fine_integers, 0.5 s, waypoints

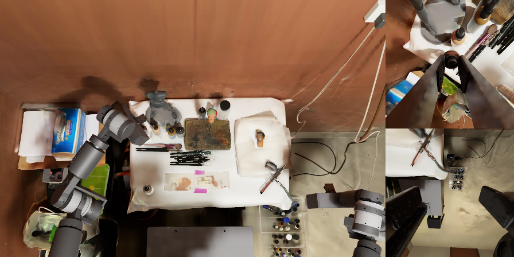R 298 -400 195, 3 4 -100, 3 -100 -3, 86. L 583 236 120, 14 -19 -97, -81 -58 0, 19. Camera 228 39 1322, 28 0 -96, 0 -100 0
29751,-39959,19483,-31056,-456,-406,8600,58286,23646,12001,26817,-13745,3251,1901

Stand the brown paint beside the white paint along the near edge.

29751,-39956,19484,-31056,-448,-409,8600,46108,20273,11944,26761,-13789,3042,1184
